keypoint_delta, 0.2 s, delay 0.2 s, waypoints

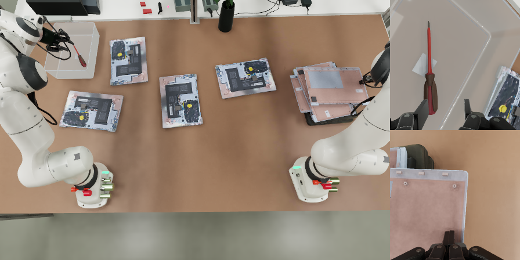R 887 1123 630, -21 95 24, 97 18 13, 3. L -713 1082 842, 37 90 25, 75 -44 49, 49. Camera 1221, -1 95 31, 100 1 0

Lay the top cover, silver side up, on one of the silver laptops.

R502438474465494494541506504 L500498497495504496503499498
